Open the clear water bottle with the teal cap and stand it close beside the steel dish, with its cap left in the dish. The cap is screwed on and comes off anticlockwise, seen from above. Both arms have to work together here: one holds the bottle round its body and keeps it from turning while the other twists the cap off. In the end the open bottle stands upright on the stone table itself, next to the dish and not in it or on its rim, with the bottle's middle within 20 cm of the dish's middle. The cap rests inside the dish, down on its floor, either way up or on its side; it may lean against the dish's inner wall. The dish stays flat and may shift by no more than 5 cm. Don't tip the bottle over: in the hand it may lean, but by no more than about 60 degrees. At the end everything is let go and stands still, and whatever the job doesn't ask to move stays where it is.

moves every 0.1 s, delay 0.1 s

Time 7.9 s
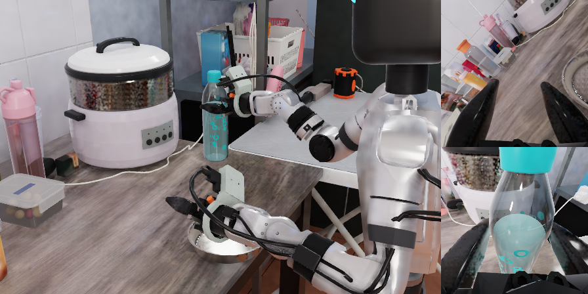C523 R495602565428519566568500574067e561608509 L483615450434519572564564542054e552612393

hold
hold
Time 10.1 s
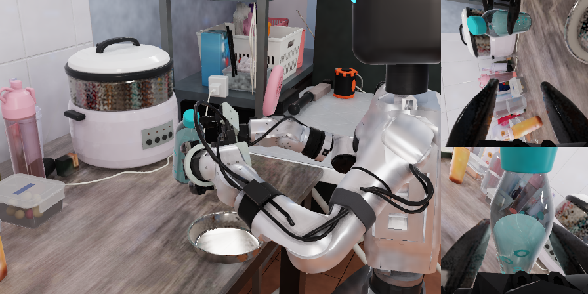C523 R481607513400507500496444583067e571614509 L485602465463542583517591462054e530595393

R493505481510491499490 L499493509487511511500
R494506483509493499490 L499494509487511511500
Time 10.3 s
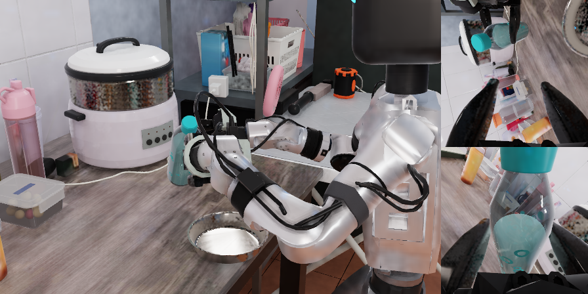C523 R479608507401507492489439579067e570613510 L485600468467546582507588454054e527592395

R494506484508494499490 L499493509486510511500
R495504487507495499490 L499493508486510511500
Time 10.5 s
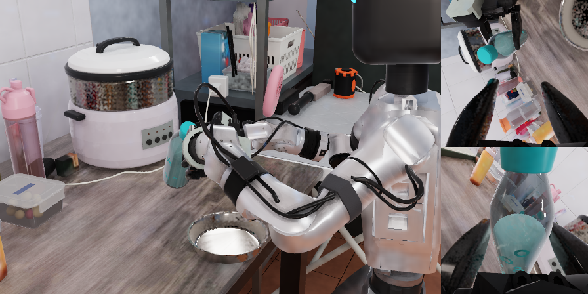C523 R478609503401509486483435574067e569613510 L486599470470550581497584446054e524589397

R495504488506495499490 L499492509487511511500
R495503491505496500490 L499493509487511511500
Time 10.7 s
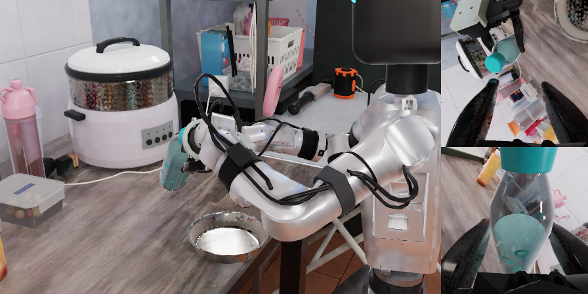C523 R478610500402511481479432570067e568612510 L486597471471555578487579440054e522586399

R495502494504497500490 L500493509488510510500
R496501499 L500496506491507507500
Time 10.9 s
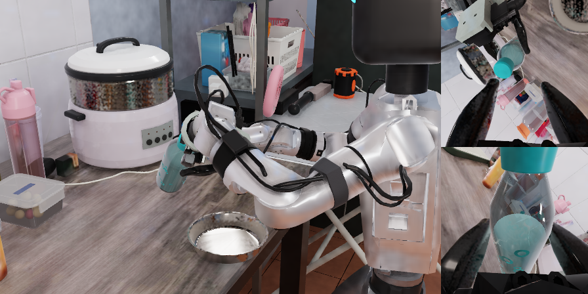C523 R477610497403512477475430567067e567612510 L486596473473559576477573435054e520583402

R497500501501501501490 L499496505493505505500
R497499502501501501490 L499495506494505505500
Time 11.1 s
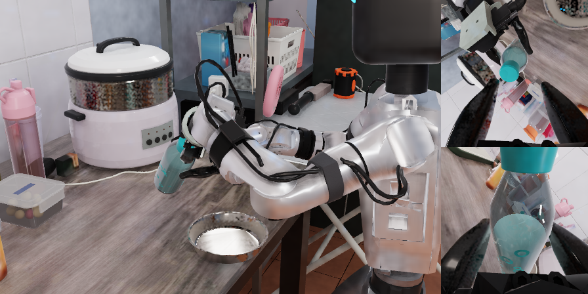C523 R477611495404513475473429565067e566611510 L486595474473562574471568432054e519580404

R497499501 L499492507494506506500
R497498501501501501490 L499494505495505505500
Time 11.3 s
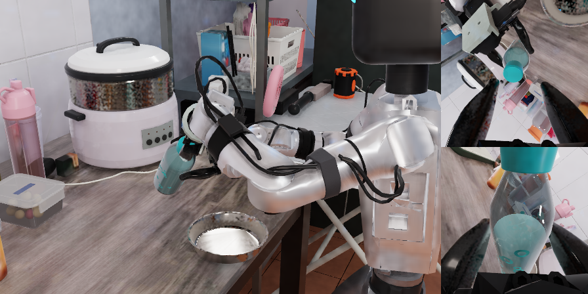C523 R477611495404514474472428563067e566611510 L486595475474564572466564431054e518579405

R497498503 L498494505495504505500
R497498503 L499494505494505505500
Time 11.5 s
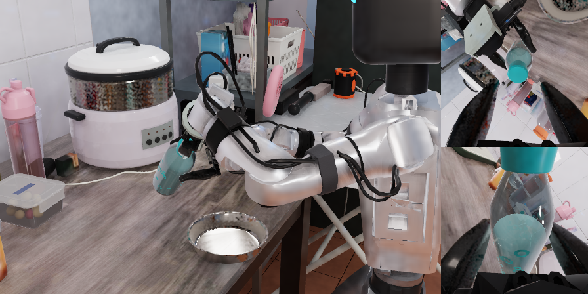C523 R477612494405514473471427562067e566611510 L486594476474566570462560430054e518577407

R497497505 L499494504496503504500
R497497506499503501490 L498496502
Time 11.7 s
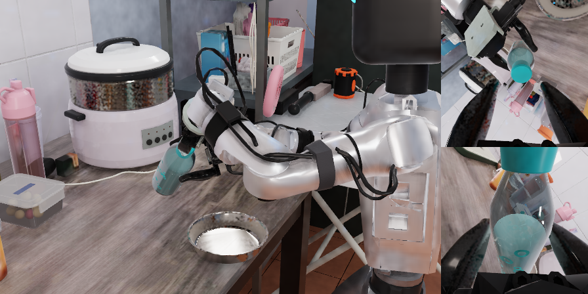C523 R476612493405514472471427562067e565611510 L486593476474568569458556429054e517576408

R497497507499503501490 L498497501
R498497507499503501490 L499496502
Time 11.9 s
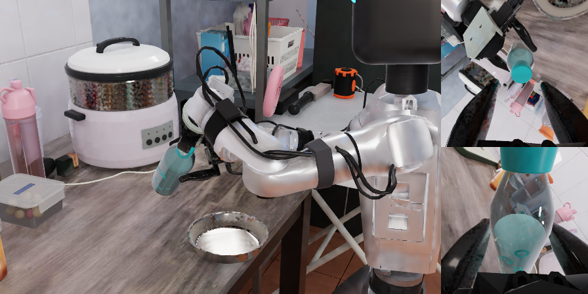C523 R476612493405514472471427561067e565611510 L486594476474569568457555428054e517575409

R498497507499503501490 L499496502
R498497506499503501490 L499495502
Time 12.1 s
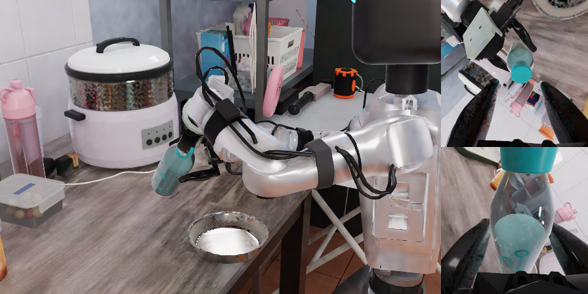C523 R476612493405514472471427561067e565611510 L486594476474569568457555428054e517575409

R499498506499503501490 L499496501
R499499504 L500497501
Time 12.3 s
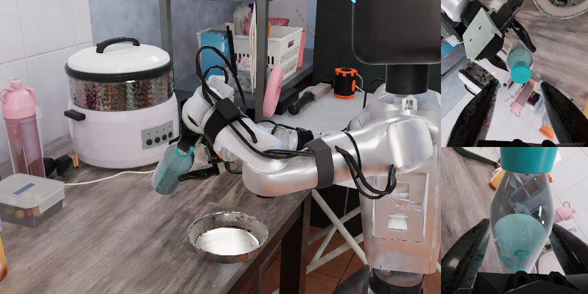C523 R476611494405514473472427562067e565611510 L486593477474569568457555428054e517575409

L500498501
L500498501
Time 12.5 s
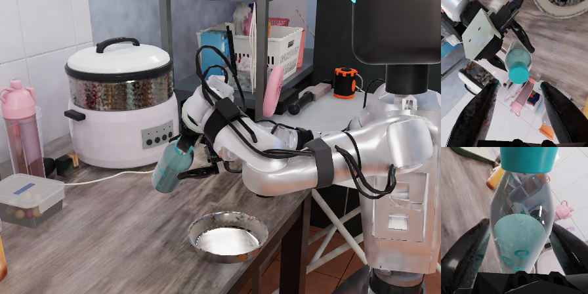C523 R476611495404513475473427563067e565611510 L486593477474569568457555428054e517575409

hold
hold
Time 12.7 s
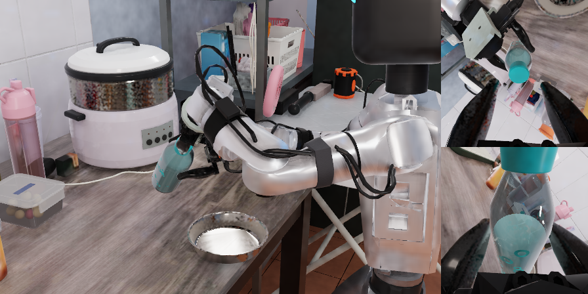C523 R476611495404513475473427563067e565611509 L486593477473568568457555428054e517575409

hold
L498503504
L495507507
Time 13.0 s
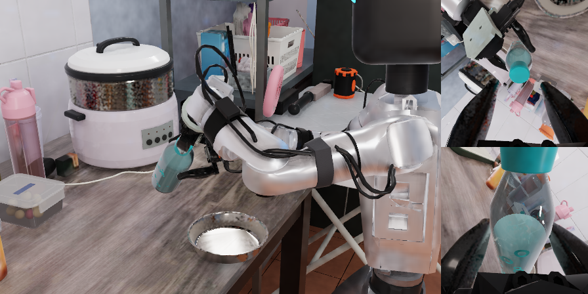C523 R476611495404513475473427563067e565611509 L486593477474568568457555428054e517575410

L491512510
L489516510
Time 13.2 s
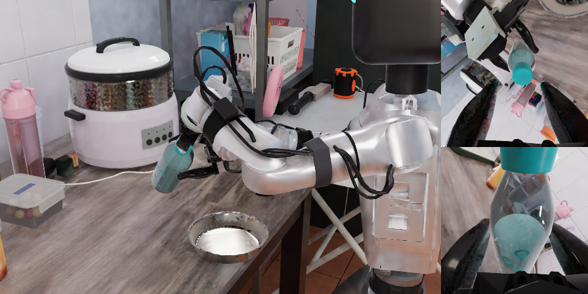C523 R476611495404513475473427563067e565611509 L485594479475567570457557430054e517575411

L491517510
L492515508
